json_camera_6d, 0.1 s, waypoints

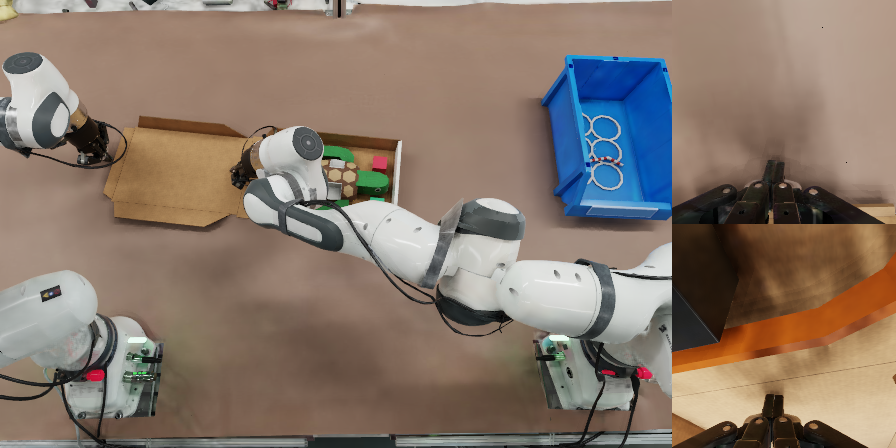R -263 -139 1143, -59 5 80, -37 87 -33, 1. L -608 -178 1163, 0 36 93, 13 -93 36, 0. Camera 1036, 0 -36 -93
{"right": {"position": [-0.263, -0.139, 1.143], "rotation": [0.713, 0.496, 0.495, -0.374, 0.867, -0.329], "gripper": 0.001}, "left": {"position": [-0.608, -0.178, 1.163], "rotation": [-0.991, -0.122, 0.049, 0.131, -0.926, 0.355], "gripper": 0.000}}

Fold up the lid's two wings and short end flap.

{"right": {"position": [-0.257, -0.132, 1.152], "rotation": [0.734, 0.495, 0.466, -0.372, 0.866, -0.335], "gripper": 0.000}, "left": {"position": [-0.584, -0.174, 1.154], "rotation": [-0.993, -0.115, 0.041, 0.122, -0.925, 0.360], "gripper": 0.000}}
